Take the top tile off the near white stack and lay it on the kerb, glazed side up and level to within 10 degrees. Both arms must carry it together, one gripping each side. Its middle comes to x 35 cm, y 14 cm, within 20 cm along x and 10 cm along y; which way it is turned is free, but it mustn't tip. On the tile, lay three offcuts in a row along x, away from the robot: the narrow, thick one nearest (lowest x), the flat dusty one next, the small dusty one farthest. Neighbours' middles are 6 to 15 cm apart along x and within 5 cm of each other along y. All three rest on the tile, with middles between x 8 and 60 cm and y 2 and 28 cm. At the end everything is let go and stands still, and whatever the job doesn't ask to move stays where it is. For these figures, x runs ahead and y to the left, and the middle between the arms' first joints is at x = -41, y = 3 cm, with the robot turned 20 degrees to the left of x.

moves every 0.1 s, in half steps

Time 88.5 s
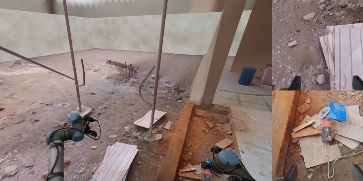C523 R619710405518587545593499463087 L401712490518588543593499464087

R484490499501498502500 L502504499
R469478500501494502500 L504510500
R430450494503488505500 L509524500496502500500
R406432490503482507500 L513532500493502499500
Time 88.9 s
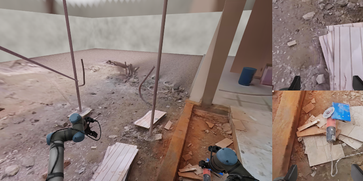C523 R611705404515588546595501468087 L402714490518589542593498463087

R373406473503474512495 L520548499488502499500
R361394461503470512495 L523560498487502500500
R355378435503464514494 L528570498485504501500
R359372420503460514500 L528574498485504501500
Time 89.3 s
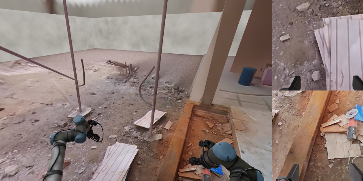C523 R589689398501587549598508484083 L405723490519592535592496462087

R380368398501454515500 L529574499487504500500
R396368390499452516500 L529576499487504500500
R432374388498448514500 L530576499487504500500
R452378392498446514500 L530576497485504501500
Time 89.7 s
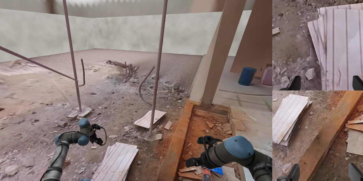C523 R569662377476586544597518517081 L411738490520595526591492460087

R483392406499444512494 L530574497485504501500
R498402419498444510495 L529574499484504499500
R523416451502440508493 L530576499484504499500
R531422472503436507500 L530576499484504499500
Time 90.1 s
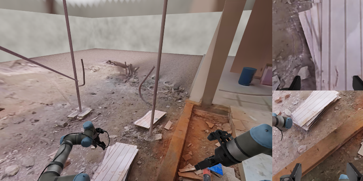C523 R570645363457584531583524551075 L417751489521597516590488459087

R533436513511430508500 L530576497485504501500
R532444538512426507500 L528574498485504501500
R510464580517422512500 L530574497485504501500
R492474604519422515500 L530574497485504501500
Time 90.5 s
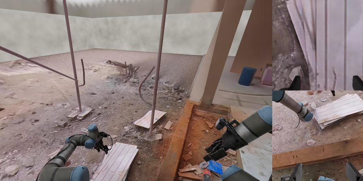C523 R575636369443581517555522581074 L421763489521598508589485458087

R448494627518424523495 L528570498487504500500
R425504634512428525495 L525566497487504500500
R390516631506438530494 L521556498488502499500
R380520623500448533500 L521550497489502501500
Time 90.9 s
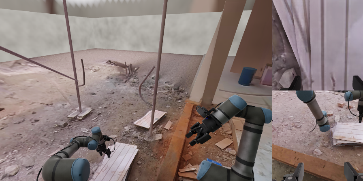C523 R560637395427568491506519598069 L426775489521598499588481457087

R381514611491464536500 L515538499493502499500
R396508611482474536500 L514534497494502501500
R414502617472490538500 L508522498
R426498623468500540500 L506516499
